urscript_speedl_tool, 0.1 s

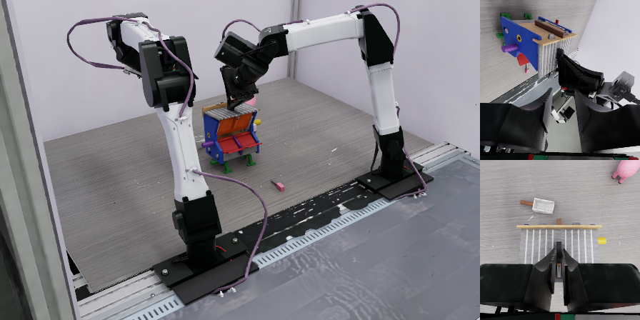R -21 559 1273, -40 63 67, 86 1 51, 8. L -127 490 1235, 63 60 49, 34 -78 52, 35. Camera 745, 0 50 86, 100 0 0

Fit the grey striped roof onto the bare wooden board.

speedl(in_tool([-0.031, 0.005, -0.004, 0.01, 0.04, -0.05]), a=5) # right
rq_move(255) # right
speedl(in_tool([0.000, 0.000, 0.000, 0.00, 0.00, 0.00]), a=5) # left
rq_move(154) # left
